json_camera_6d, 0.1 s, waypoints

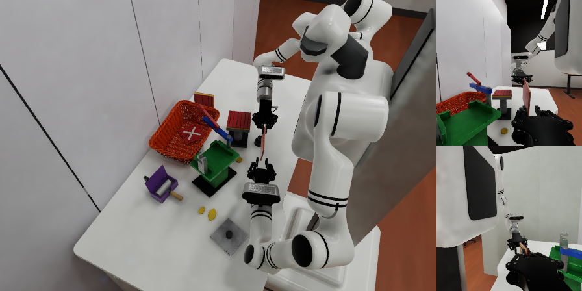R 158 -50 971, -12 81 -57, -99 -9 7, 5. L 145 54 944, 12 -70 70, 99 9 -8, 25. Camera 912, 0 -64 -77
{"right": {"position": [0.158, -0.050, 0.971], "rotation": [-0.010, -0.575, -0.818, -0.993, -0.088, 0.075], "gripper": 0.005}, "left": {"position": [0.145, 0.054, 0.944], "rotation": [0.014, -0.707, -0.707, 0.993, 0.095, -0.076], "gripper": 0.025}}

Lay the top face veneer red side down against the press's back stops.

{"right": {"position": [0.158, -0.051, 0.971], "rotation": [-0.008, -0.572, -0.820, -0.992, -0.096, 0.076], "gripper": 0.000}, "left": {"position": [0.149, 0.035, 0.963], "rotation": [0.009, -0.715, -0.699, 0.993, 0.090, -0.079], "gripper": 0.026}}
